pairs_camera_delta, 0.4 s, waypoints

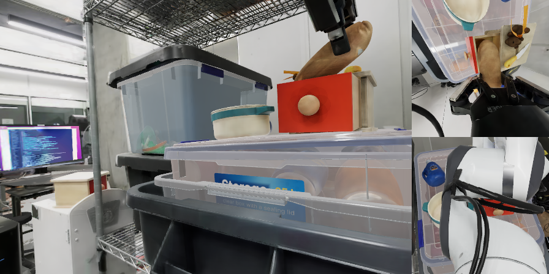R 224 -147 357, 40 90 19, 66 -42 62, 48. Camera 269, -5 -100 -2

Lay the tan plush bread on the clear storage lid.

position x=-15 y=-43 z=-33 rotation rx=+12.2 ry=-4.3 rz=+9.6 grip=-27
